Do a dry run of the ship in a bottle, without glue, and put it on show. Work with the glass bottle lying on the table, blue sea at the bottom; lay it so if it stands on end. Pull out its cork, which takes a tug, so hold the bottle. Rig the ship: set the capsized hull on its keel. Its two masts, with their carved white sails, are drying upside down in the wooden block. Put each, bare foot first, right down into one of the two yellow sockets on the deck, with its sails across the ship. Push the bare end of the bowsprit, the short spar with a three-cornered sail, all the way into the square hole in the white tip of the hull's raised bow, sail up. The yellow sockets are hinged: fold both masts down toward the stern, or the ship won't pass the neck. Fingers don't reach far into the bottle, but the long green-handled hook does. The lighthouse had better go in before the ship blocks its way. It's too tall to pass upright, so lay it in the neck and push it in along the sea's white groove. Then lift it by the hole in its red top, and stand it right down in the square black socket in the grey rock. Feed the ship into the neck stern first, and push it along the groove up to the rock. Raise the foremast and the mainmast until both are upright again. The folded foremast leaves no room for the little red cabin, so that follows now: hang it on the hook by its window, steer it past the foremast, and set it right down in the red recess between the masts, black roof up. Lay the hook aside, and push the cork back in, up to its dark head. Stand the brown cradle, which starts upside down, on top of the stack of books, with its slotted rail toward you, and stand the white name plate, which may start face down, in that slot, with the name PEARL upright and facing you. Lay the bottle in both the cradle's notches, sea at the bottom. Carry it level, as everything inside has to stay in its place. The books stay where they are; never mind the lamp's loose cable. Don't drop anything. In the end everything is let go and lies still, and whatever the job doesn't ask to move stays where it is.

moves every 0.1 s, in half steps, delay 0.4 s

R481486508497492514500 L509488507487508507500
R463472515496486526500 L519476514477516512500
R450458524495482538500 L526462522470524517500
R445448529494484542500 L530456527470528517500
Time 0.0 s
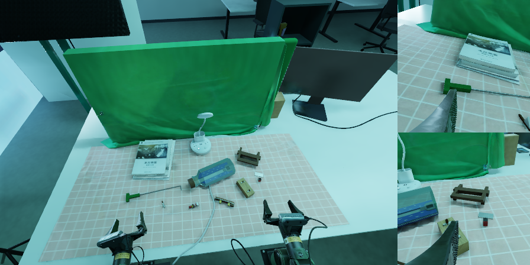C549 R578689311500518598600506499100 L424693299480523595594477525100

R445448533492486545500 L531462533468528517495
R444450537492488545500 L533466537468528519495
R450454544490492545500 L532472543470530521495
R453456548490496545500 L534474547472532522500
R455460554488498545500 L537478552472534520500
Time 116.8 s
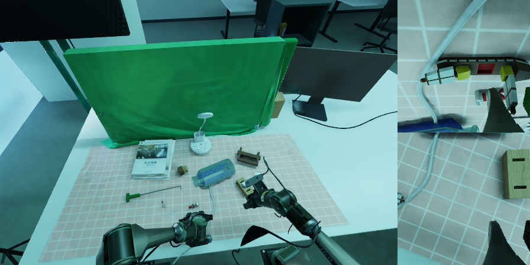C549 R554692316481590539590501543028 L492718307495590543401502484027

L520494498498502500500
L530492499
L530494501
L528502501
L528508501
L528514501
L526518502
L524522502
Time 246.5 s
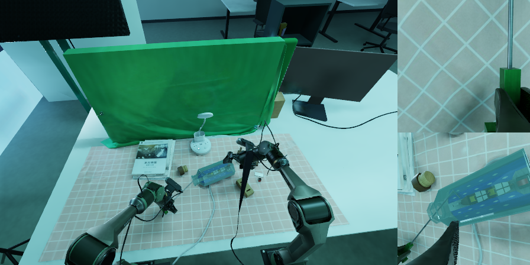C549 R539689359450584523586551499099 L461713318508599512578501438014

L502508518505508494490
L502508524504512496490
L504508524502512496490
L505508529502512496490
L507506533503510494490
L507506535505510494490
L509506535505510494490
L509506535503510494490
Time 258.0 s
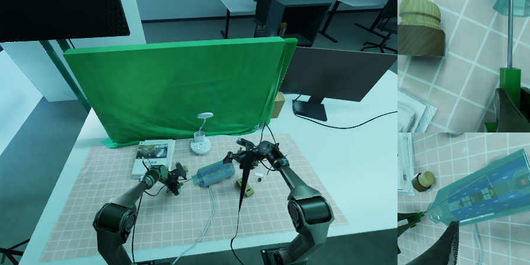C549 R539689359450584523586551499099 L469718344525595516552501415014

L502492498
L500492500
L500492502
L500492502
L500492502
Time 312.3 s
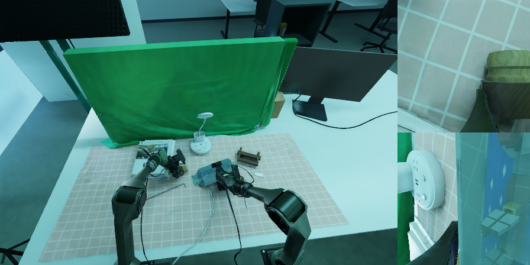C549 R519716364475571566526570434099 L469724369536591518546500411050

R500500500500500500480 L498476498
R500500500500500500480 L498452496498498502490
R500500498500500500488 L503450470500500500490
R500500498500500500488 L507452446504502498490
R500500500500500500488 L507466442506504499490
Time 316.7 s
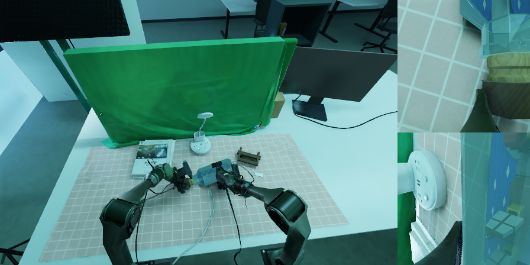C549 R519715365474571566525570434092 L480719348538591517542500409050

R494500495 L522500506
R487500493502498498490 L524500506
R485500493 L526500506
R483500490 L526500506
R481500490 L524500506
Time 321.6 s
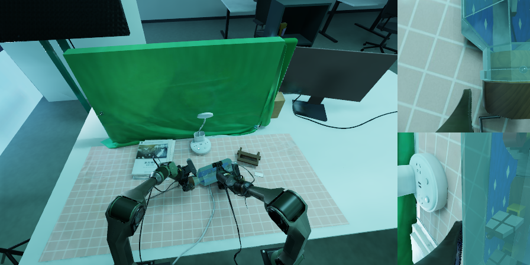C549 R520715365475571566525571434092 L485719350538591518542500409073

R500500498498500500514 L475442492487468487500
R500500498498500500508 L483456492483462484500
R503486484500498500505 L491466493482460480500
R510468475504500502500 L495470491482458480500
R517454465506500505500 L495474489480458480496
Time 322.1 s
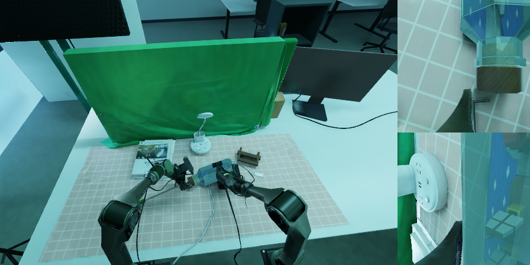C549 R520715365475570566525571434093 L481710348540590517547496412073

R520446462507500507500 L493478487478458480500
R524440460509502507500 L493478487478460478495
R524434460509502509500 L495478488478460478500
R529428487511492507500 L495478489480462480500
R537422513512484505500 L495480489482466482500
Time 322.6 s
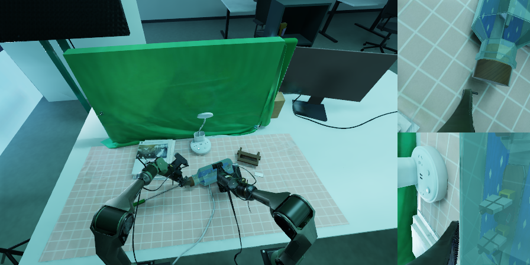C549 R520711359472570566527572436099 L479703348545587519568480429071

R536428525512480503500 L497484490483472484500
R543436536511476493500 L495482489482470482495
R550438549512472483500 L495480491480468480495
R543454540507480485500 L497484492483474484500
R546472548504484478484 L497484492483474484500
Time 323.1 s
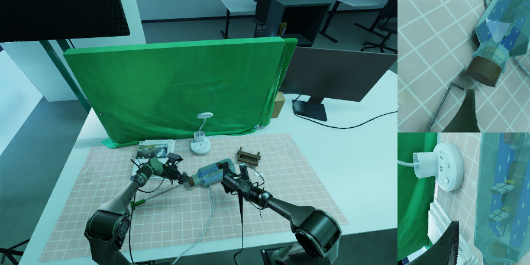C549 R525698354465564568526577442099 L478699347551584520579463452068

R551486561502486474484 L495482491482472482500
R545492556502490478492 L497486490485476487500
R547506561500492474483 L497484492485476485494
R548514567499492472483 L495482491483474484494
R546514564500494474492 L497484494485476485500
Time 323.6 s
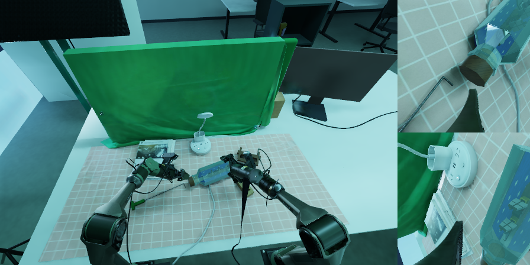C549 R531690361458565564543576451088 L477696347556580522582451471063

R550520567498494474483 L495482491484474482500
R550524571499494472483 L495482491482474482500
R548522567498496474491 L497484492484478482500
R550528565499496472483 L497482492482476482495
R552532567497496468484 L497480492480474480495
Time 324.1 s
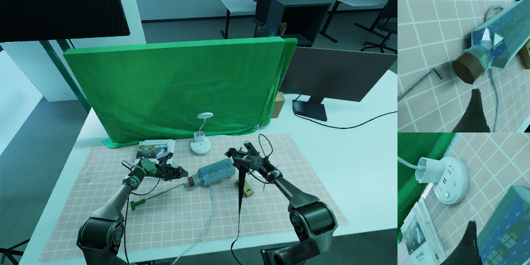C549 R538693372466573559561565455064 L477692346560577524580441491058

R545526556498496474492 L497482492484476482500
R549528557497496472500 L497480492482474480500
R553532559497494468500 L495476493480472478500
R553536561495494461500 L493472493476468476494
R549538557496492457500 L493472493474468474494
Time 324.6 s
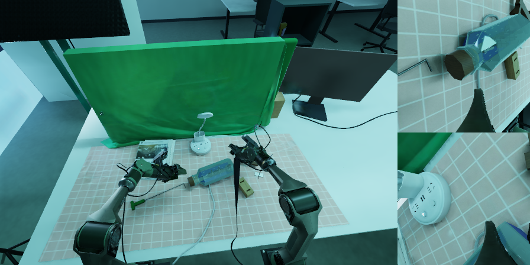C549 R545700383477580555576550458036 L476688346564572526572432511053

R547534553496494457500 L495470491474468472495
R546530550496494457500 L495470491474468472500
R540524548498496458500 L495470491474468472500
R536520543500496458500 L493470491474470472500
R527510531501498472500 L495480493482480478500
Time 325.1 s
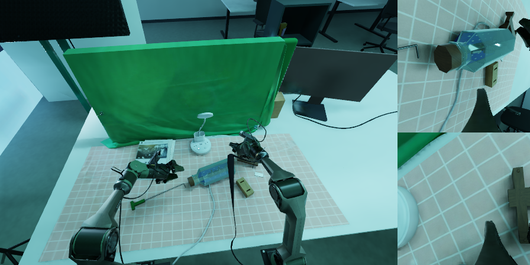C549 R553709394495586550589527462036 L474683346569566530557425534047

R516500520501500486500 L495480493482480478494
R509494511 L495476491480476474494
R507492509 L495472491476474472495
R505494509 L495474493478476474500
R505494509 L495478493480480478500
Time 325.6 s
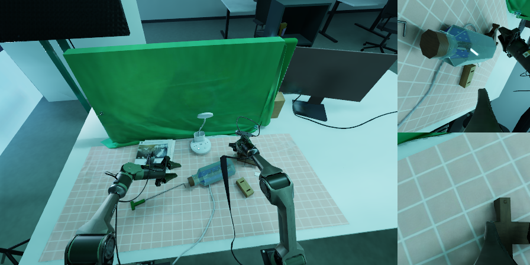C549 R559716400516586548594501467036 L473678345573559535536424554045

R505496507 L495482493484484480500
R504498504 L495482491484486480500
R502498504 L497482494486486481500
L497484494486486481500
L499490494491490487500
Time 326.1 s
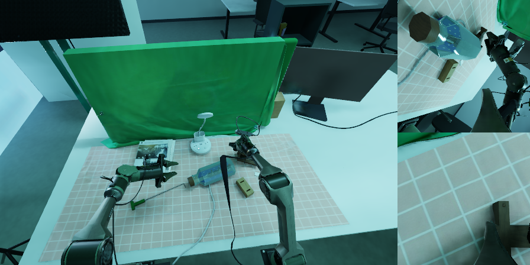C549 R559715401517586548594500467036 L471673345576552539514428568039

L501496494495496493500
L501498494
L501500494
L501500494
L501500494
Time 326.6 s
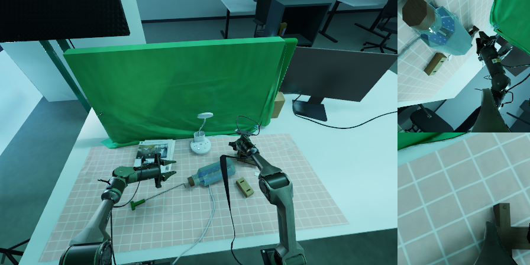C549 R559715402517586549594501466036 L470670345577547542501433574039

L501500494
hold
hold
hold
hold
hold
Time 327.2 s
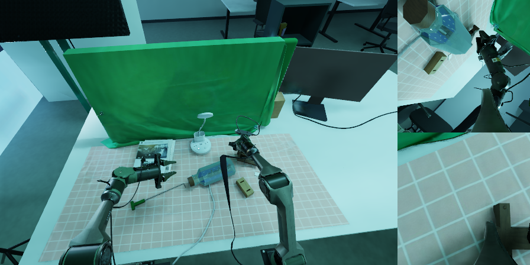C549 R559715402517586549594501466036 L470670345578547542500433574039

R505512507
R511524515
R512532521502500500493
R510534525502500500493
R506532527504498500493
R503530528
R502518520504498500494
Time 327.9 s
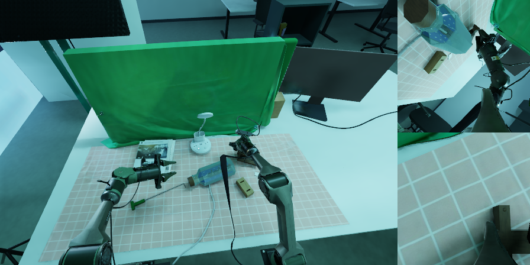C549 R560718403517586548594500466034 L470670344578547542500433575039

R501510512
R497504506
R496502504
R496502504
R498502502
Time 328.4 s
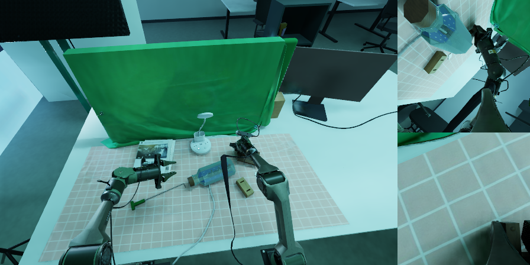C549 R562724407517586548594501465023 L470670344578547542500433575039

R498502502
hold
hold
hold
hold
R500500500500498500478
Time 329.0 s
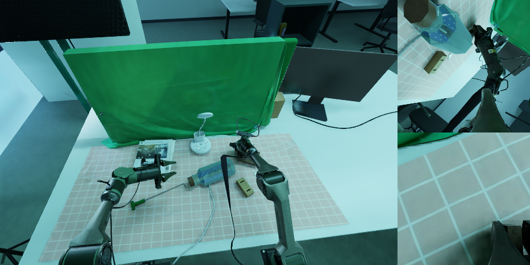C549 R561724407517586549594501465022 L470670344578547542500433575039

R500500500500500500478
R500500498500500500489
R500500498500500500489
R500500498500500500489
hold
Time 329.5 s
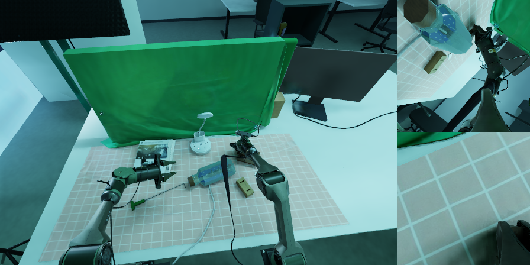C549 R561724407517585549594501466012 L470670344578547542500433575039

hold
R500476498
R500452496
R490428481497502506490
R475404468497502514490
R457396442495502528490
R445398421493504535490
R434406412490504543490
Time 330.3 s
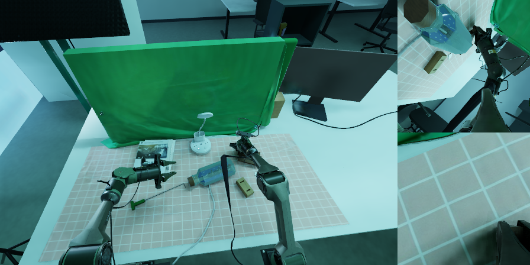C549 R562723406517586548594500467012 L470670344578547542500433575039

R428414411488504545490
R423422421485504549490
R420426430485506549490
R417430442485506551490
R416432450485506551490
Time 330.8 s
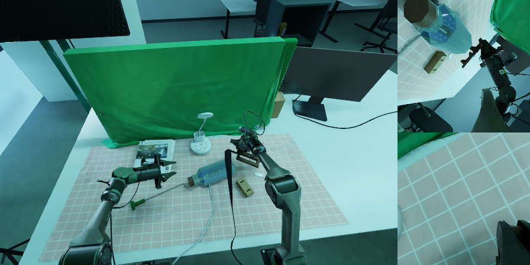C549 R555703394502590544591517462012 L470670344578547542500433575039

R413436458487506551490
R411434462487506551490
R411432468489506551490
R409430468487504553490
R432444478493502537490
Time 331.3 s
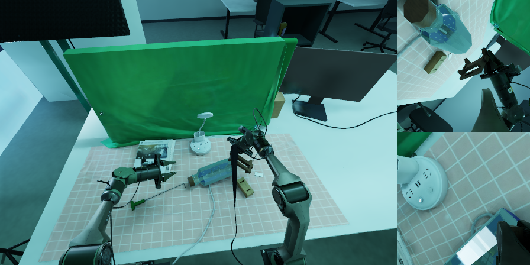C549 R541690382475590535580540455012 L470670344578547542500433575039

R430442478493502537490
R426440475492504541490
R414432472489504549490
R406430471487504553490
R404434477487506555490
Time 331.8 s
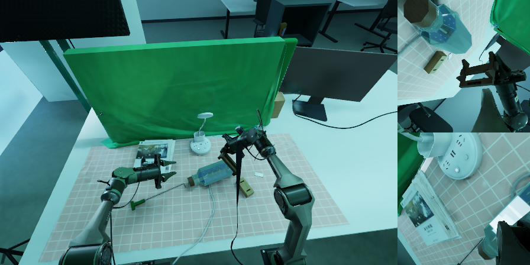C549 R528681378451582530563557447012 L470670344578547542500433575039

R403438481487506555490
R431450488492504539490
R428452493493504537490
R420454497492504539490
R430462498493504533490
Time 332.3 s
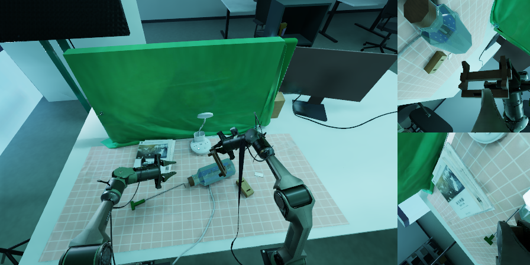C549 R514672374430567526542567439012 L470670344578547542500433575039

R423472505493504533490
R419476513493504535490
R414476516493504535490
R439474512495502528490
R449472511498502524490
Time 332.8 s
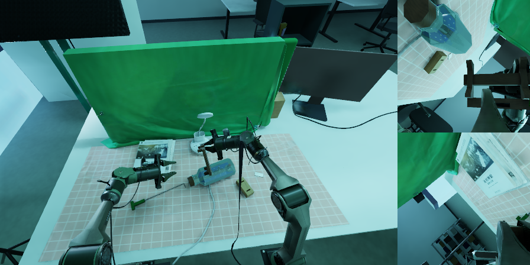C549 R501666373418551526524572435012 L470670344578547542500433575039

R453472512498500522490
R453474514498502520490
R453476508498500518490
R459476506498500518490
R465474505501500516490
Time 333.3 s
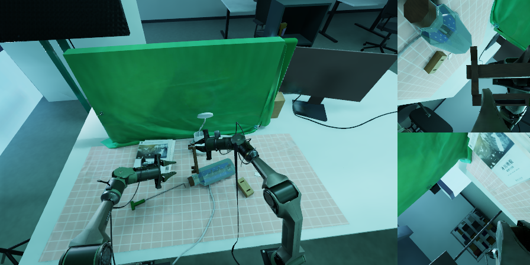C549 R490666376411539526510571430012 L470670344578547542500433575039

R469474505501500514490
R472474503501500514490
R472476503499500514490
R474476502499500514490
R478476500501498512490
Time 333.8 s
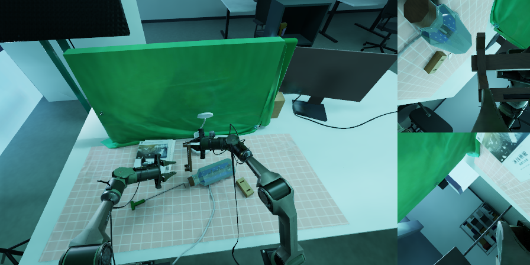C549 R484666378409532526504570429012 L470670344578547542500433575039

R484476499501498508490
R488474497501498508490
R490476497501498508490
R490478497501498506490
R490478497501500506490
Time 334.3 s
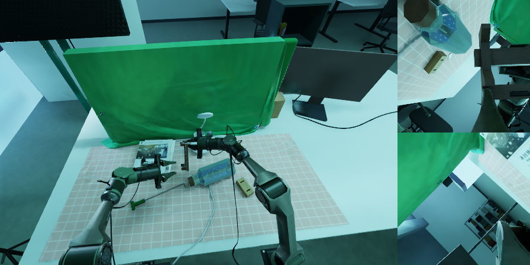C549 R481666380408529527501569428012 L470670344578547542500433575039

R490480497
R494486497
R496490498
R500494500
hold
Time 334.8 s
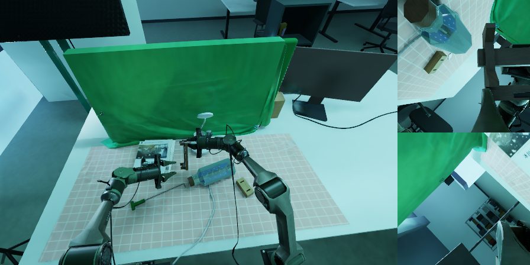C549 R480665380408527527500570428012 L470670344578547542500433575039

hold
L511508507500500500493
L525516510502500500493
L521516512
L521522516
L518524520
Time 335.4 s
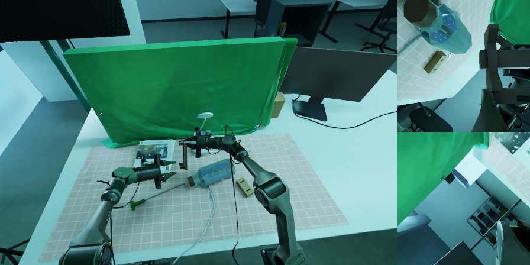C549 R479664379407526527499570428012 L470670344578547542500433575037

L520526520
L515520515
L511518513500500504493
L511518513500500504493
L513520515
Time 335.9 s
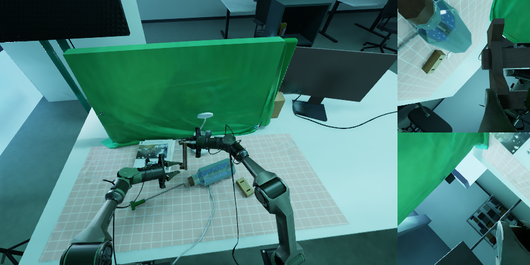C549 R479664379407526527499570429012 L475671345578546542499433574032

L514520517
L514516517
L511512515
L505508512
L501506510
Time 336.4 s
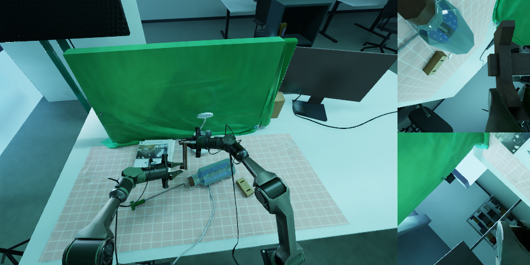C549 R479663379407526527499570429012 L477674347578547541500434575026

L501506510
L501506510
L501506510502498502492
L501504508502498502492
L499502506
hold
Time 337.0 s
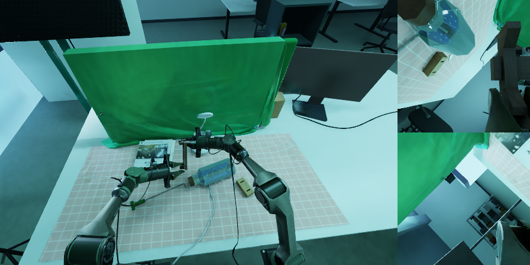C549 R479663379407526527499570429012 L479675347578547541500434575026

hold
hold
L500498502500500500482
L500498502500500500482
L500502498500502500490
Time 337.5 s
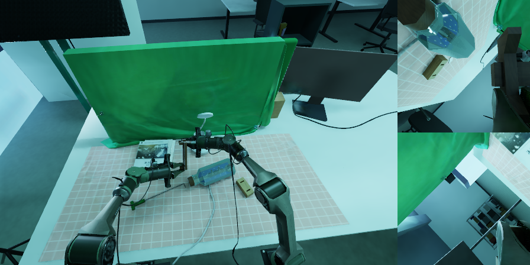C549 R479663379407526527499570429012 L479676348577548542500433575018

L500502498500502500490
L500502498500502500490
hold
hold
hold
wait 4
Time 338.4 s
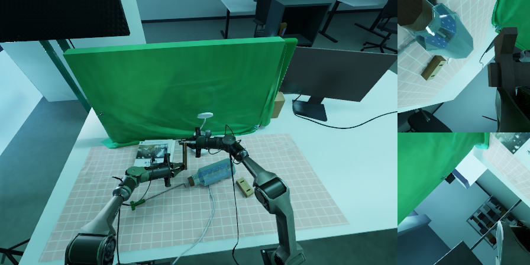C549 R479663379407526527499570429012 L479675349577547543500433574012

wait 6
R500500500500500500514
R500500500500500500508
R500500500500500500505
hold
hold
hold
hold
R500500500502498500516
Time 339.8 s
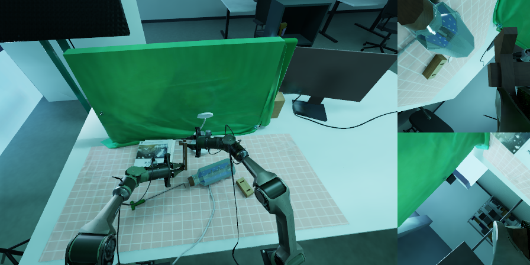C549 R479663380407526527498569428020 L479676348578547542501433574012

R500500500502498500516
R500502498500498500508
R498502498
R498504496
R498502496
R525496492
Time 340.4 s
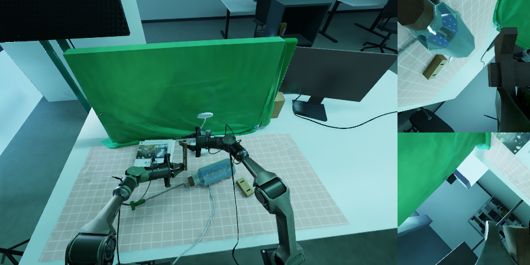C549 R479663380407526528498570429035 L479676348578547542501433574012

R549490486
R568498486507498493500 L483520510503500514490
R575506495517498488500 L468540521507504531490
R568524506526496480500 L453552528510508541490
R559540511533494473500 L445554535514510545490
R555550513535492469500 L438550539514510547490
R553554513535492467500 L436548540516512548490
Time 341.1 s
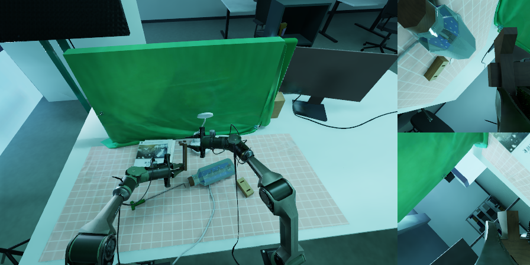C549 R486661378407526526500571430035 L478677349576550541504433574012

R555552513535490467500 L432544540516512548490
R557552513537490465500 L430542540516512548490
R559550511535488465500 L426540541516512548490
R559550511535486465500 L424538543516514548490
R561550510533486465500 L422534543514514547490
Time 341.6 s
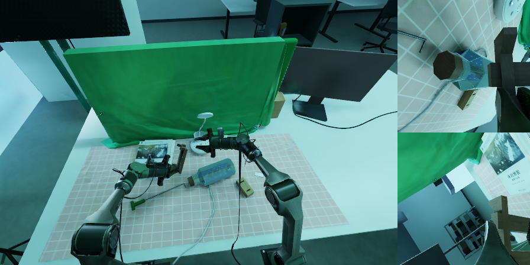C549 R496667379411535528516583447035 L469689353562568539530434569012

R564552508533484465500 L420530545514514547490
R564552508531484465500 L418526545514514547490
R566550506531482465500 L413524546514514547490
R566550504531480465500 L413520546514516547490
R568550502531480465500 L411516546514516549490
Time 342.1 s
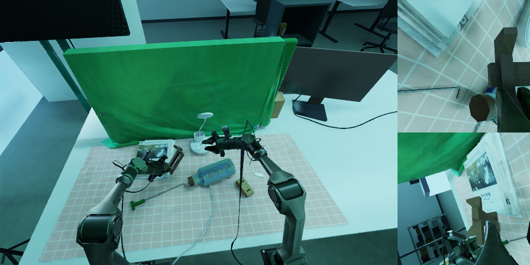C549 R506675381416546530538588471035 L456699359542582538556443560012

R568550500529478465505 L411512546514516549490
R570548500527478464505 L411508548514516547490
R570548498527476464500 L411504548514518547490
R571548496525476464500 L411502550512518547490
R573548495525474464500 L411498550512518547490
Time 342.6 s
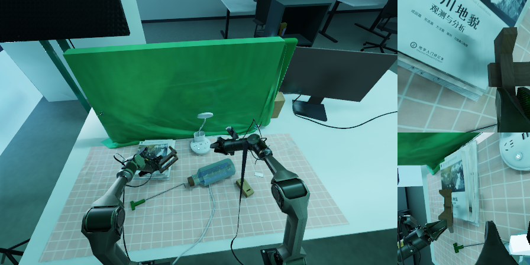C549 R517684381423557530558581496036 L441705366520590539578461550012

R573546493523472464500 L411494550512518547490
R575546491523472464500 L424504543510516541490
R575546489521470466500 L434514538509514535490
R576546487519470466500 L457522528508508521490
R578544485519470466500 L474524520507504511490
